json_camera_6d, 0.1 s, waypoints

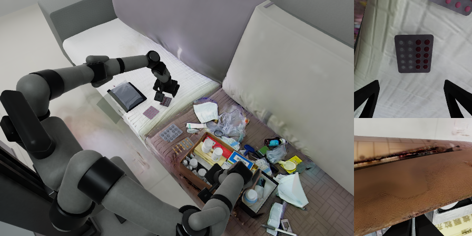R 143 256 983, -22 34 92, -68 -73 10, 3. L -52 -129 1280, 3 48 88, -94 -29 19, 77. Camera 1042, 0 -55 -83
{"right": {"position": [0.143, 0.256, 0.983], "rotation": [-0.700, 0.599, -0.389, -0.679, -0.726, 0.104], "gripper": 0.003}, "left": {"position": [-0.052, -0.129, 1.280], "rotation": [-0.342, 0.827, -0.446, -0.939, -0.288, 0.186], "gripper": 0.077}}

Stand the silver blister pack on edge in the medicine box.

{"right": {"position": [0.141, 0.260, 0.989], "rotation": [-0.698, 0.597, -0.394, -0.682, -0.723, 0.112], "gripper": 0.000}, "left": {"position": [-0.052, -0.129, 1.280], "rotation": [-0.341, 0.831, -0.440, -0.940, -0.288, 0.184], "gripper": 0.078}}
